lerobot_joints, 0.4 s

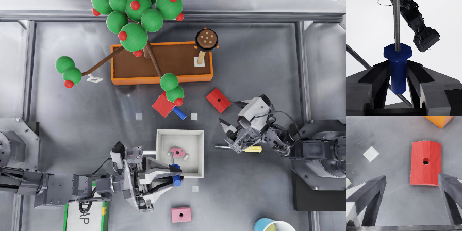R joints -2 -10 65 85 -30 -54, 116 -177 81, 50 52 -69, 73 -69 1, 57. L joints -16 7 41 151 55 55, -49 -26 238, 14 -99 5, 80 14 58, 13. Camera -6 -5 883, 14 -2 -99, 0 -100 2
{"right_j1.pos": -2.3, "right_j2.pos": -10.3, "right_j3.pos": 65.0, "right_j4.pos": 85.0, "right_j5.pos": -30.3, "right_j6.pos": -53.6, "right_grip.pos": 100, "left_j1.pos": -15.9, "left_j2.pos": 6.8, "left_j3.pos": 41.4, "left_j4.pos": 150.9, "left_j5.pos": 54.7, "left_j6.pos": 55.4, "left_grip.pos": 23}

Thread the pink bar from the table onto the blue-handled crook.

{"right_j1.pos": 14.3, "right_j2.pos": -11.3, "right_j3.pos": 62.3, "right_j4.pos": 96.3, "right_j5.pos": -27.0, "right_j6.pos": -67.2, "right_grip.pos": 100, "left_j1.pos": -13.3, "left_j2.pos": 1.7, "left_j3.pos": 43.9, "left_j4.pos": 147.8, "left_j5.pos": 54.1, "left_j6.pos": 27.1, "left_grip.pos": 0}
